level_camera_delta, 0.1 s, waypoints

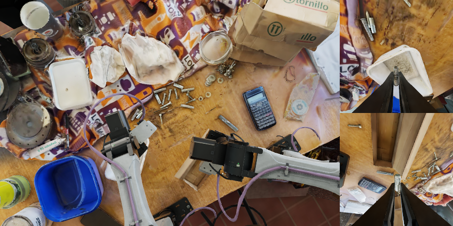R 151 784 -58, -1 99 14, -92 -6 38, 11. L -130 858 -74, -6 100 -4, 73 1 -68, 9. Camera 948, 0 100 4, 100 0 0

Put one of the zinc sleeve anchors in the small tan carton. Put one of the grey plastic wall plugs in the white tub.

R490514455498513506489 L495510488504479496491
